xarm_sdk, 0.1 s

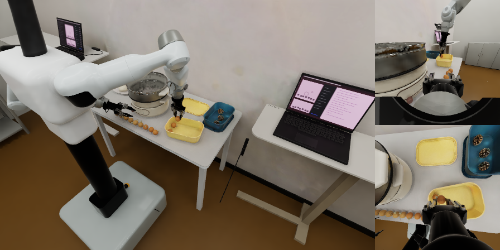R 500 -246 101, 11 11 -99, 8 -99 -11, 36. L 362 28 107, 44 -84 -32, -88 -47 0, 62. Camera -252 -836 913, 61 42 -68, 57 -82 0
right.set_servo_cartesian([500.3, -246.0, 101.0, -173.8, -6.5, 3.9])
right.set_gripper_position(340)
left.set_servo_cartesian([361.9, 28.0, 106.6, 179.7, -71.2, -61.8])
left.set_gripper_position(585)

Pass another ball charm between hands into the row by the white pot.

right.set_servo_cartesian([481.3, -228.2, 114.9, -175.4, -5.7, 10.0])
right.set_gripper_position(226)
left.set_servo_cartesian([362.9, -7.5, 117.3, 180.0, -72.2, -61.1])
left.set_gripper_position(596)
